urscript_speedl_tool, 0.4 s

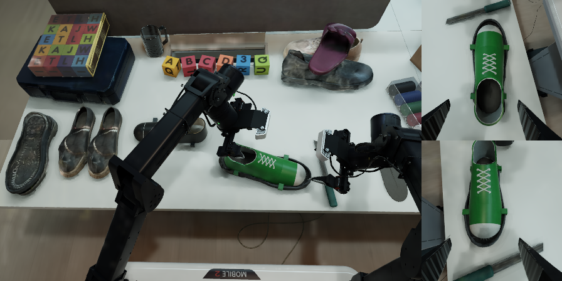R 238 752 317, -68 71 18, 28 2 96, 86. L 47 713 372, 46 87 -15, -27 -2 -96, 87. Camera 853, -6 88 47, 100 6 0

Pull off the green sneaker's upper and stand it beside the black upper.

speedl(in_tool([-0.046, -0.007, 0.043, 0.01, 0.01, -0.02]), a=5) # right
rq_move(0) # right
speedl(in_tool([0.000, 0.000, -0.002, 0.00, 0.00, 0.00]), a=5) # left
rq_move(0) # left
